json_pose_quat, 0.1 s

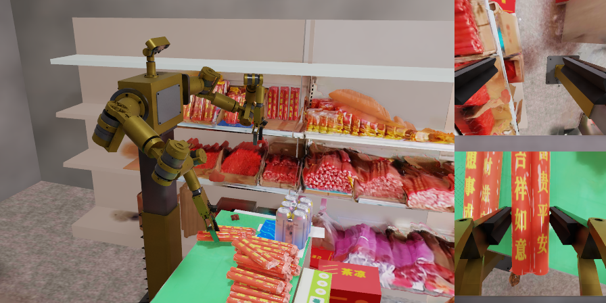R 378 -267 38, 34 11 -93, 30 -95 0, 55. L 348 476 222, -1 -2 -100, -2 -100 2, 91. Camera 932 -1680 984, -32 88 -34, 94 34 0
{"right": {"position": [0.378, -0.267, 0.038], "rotation": [0.028, -0.972, -0.148, -0.182], "gripper": 0.055}, "left": {"position": [0.348, 0.476, 0.222], "rotation": [0.012, 1.000, -0.008, -0.006], "gripper": 0.091}}

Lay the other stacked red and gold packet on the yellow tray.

{"right": {"position": [0.386, -0.279, 0.090], "rotation": [0.025, -0.973, -0.136, -0.186], "gripper": 0.042}, "left": {"rotation": [0.011, 1.000, -0.008, -0.007]}}
